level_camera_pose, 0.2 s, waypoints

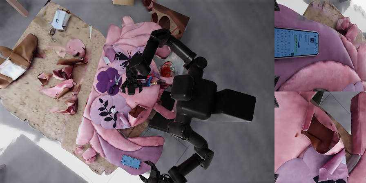R -40 1223 212, 3 92 -38, -100 1 -5, 103. L 25 1372 -369, -74 63 25, 31 -3 95, 103. Camera 1536, 0 98 18, 100 0 0
R490806303503592462400501495103 L506843158426563525531497595103

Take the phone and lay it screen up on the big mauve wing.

L509839156427564525531498595103
